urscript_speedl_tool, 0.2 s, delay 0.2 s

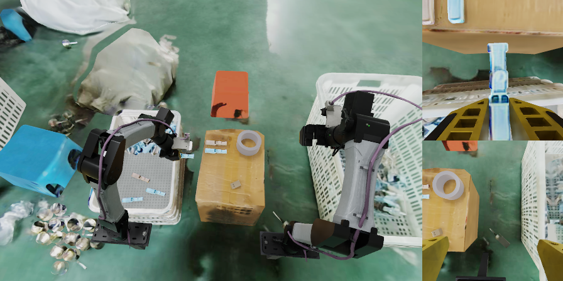R 360 642 404, 3 89 46, 100 1 -7, 94. L -127 902 484, 43 90 -4, -7 -1 -100, 18. Camera 1252, 1 85 53, 100 -1 0

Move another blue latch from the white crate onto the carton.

speedl(in_tool([0.000, 0.000, 0.000, 0.00, 0.00, 0.00]), a=5) # right
rq_move(0) # right
speedl(in_tool([0.095, 0.002, 0.036, -0.01, 0.00, 0.04]), a=5) # left
rq_move(255) # left
